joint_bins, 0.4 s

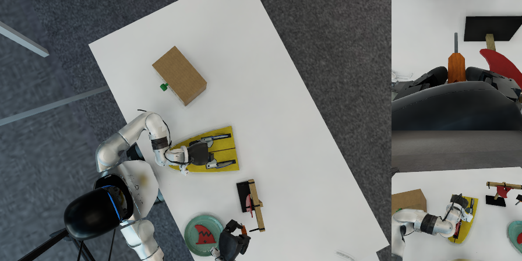R joints -27 -88 39 28 -79 -27 -70, 323 -324 146, 66 -12 -74, 20 98 1, 23, tips -23 66 121, -23 104 122, -53 48 55. L joints -62 26 -90 -24 36 79 -28, 292 12 68, 0 -1 -100, 82 -58 0, 38, tips 26 58 122, 30 113 119, 58 47 55. Camera 298 64 1049, 2 4 -100, 92 -40 0

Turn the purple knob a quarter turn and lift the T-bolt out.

105 145 134 153 111 119 121 0 128 128 128 128 128 128 128 128 128 145 118 127 146 130 120 144 93 128 128 128 128 128 128 128 128 128
